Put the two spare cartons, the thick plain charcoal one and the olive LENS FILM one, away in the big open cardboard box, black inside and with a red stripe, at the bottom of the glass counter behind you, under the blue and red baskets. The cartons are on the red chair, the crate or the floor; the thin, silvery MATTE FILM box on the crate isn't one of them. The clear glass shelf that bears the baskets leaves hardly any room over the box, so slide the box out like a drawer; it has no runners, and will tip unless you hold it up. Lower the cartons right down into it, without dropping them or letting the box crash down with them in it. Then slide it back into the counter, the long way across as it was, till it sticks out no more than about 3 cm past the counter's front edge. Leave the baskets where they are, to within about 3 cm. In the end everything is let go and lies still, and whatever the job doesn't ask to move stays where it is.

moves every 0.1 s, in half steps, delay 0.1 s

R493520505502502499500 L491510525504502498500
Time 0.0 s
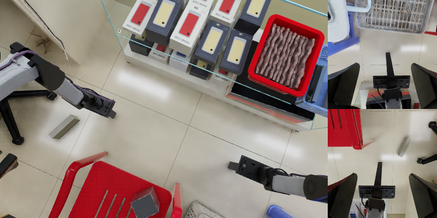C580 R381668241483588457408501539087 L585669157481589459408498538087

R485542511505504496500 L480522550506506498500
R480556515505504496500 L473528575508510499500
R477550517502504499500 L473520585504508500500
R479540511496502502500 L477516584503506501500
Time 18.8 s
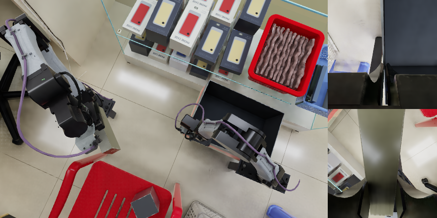C580 R444693274531590470414513451034 L553785260510599487540508591004

R567470515498482496490 L494496533514482483497
R571472520498482494490 L494496533514482483497
R575474522498480494490 L495498535514482483497
R579476523499480494490 L497498534514482483497
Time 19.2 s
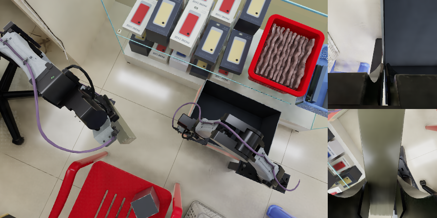C580 R453691280535591479422516439034 L551785261510599487539508592004

R584478523498482494490 L497498534514482483497
R590480527497482493490 L496498532514482483497
R597480528497480493490 L494496533514482483497
R582480513493490490490 L501496532514482483497
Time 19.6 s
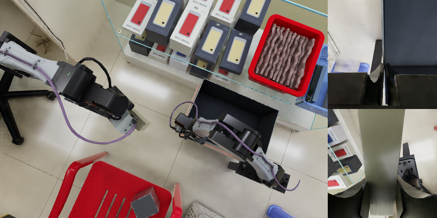C580 R464691289535593491435518426034 L548785262510599487539508592004

R587484511493492488490 L501496532514482483497
R592490517493490488490 L501498532516482482497
R605494527493486490490 L496498532516482482497
R594492516493490488490 L498498531517482484497
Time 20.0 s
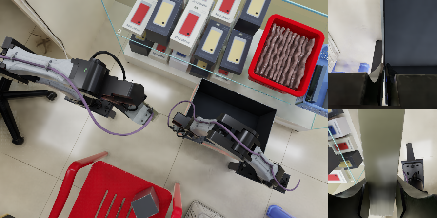C580 R472691295534594498443519420034 L545785262510599487538508592004

R595496514492494486490 L499496533517482484497
R598500517490494487490 L500496535517482484497
R611506526490490487490 L496498536516482482497
R598504517490494487490 L497498534515482485497
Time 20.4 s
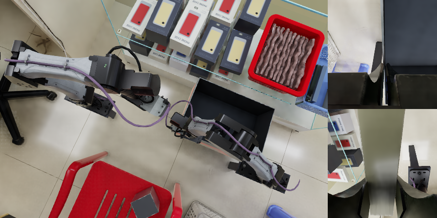C580 R480693300533594501449519416034 L543785263510599487538508592004

R598508510489498485490 L499498533517482484497
R603512508487498486490 L499496533517480484497
R617522513486496487490 L496496532516480482497
R602518509487498486490 L497496534517480484497
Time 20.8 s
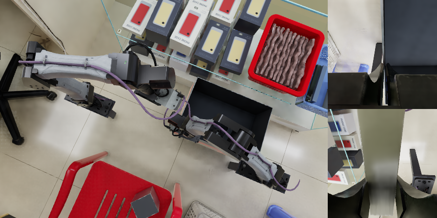C580 R491698305531595503456517412034 L541785264511599487537508593004

R599522503487500486490 L497496534517482484497
R601524498485502485490 L499496533517482484497
R614534501483500486490 L495498535517482484497
R598528501486502487490 L499498533517482484497
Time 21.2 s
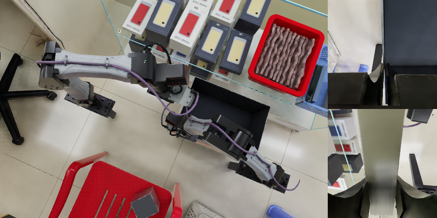C580 R500704307530595501459515410034 L538785264510599487536508593004

R596532496486502487490 L497496534517482484497
R598536491485504485490 L497496534517482484497
R609546490483502486490 L495496535517480484497
R595538492486502487490 L499496533517480484497
